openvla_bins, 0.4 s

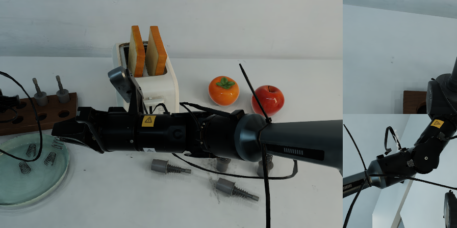R -170 27 456, -98 0 22, 20 40 90, 15. L -422 -45 673, -25 -36 90, 96 -16 21, 26. Camera 507, 2 -73 -68

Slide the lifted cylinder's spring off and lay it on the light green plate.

128 127 127 129 128 128 26 121 136 135 128 127 127 0
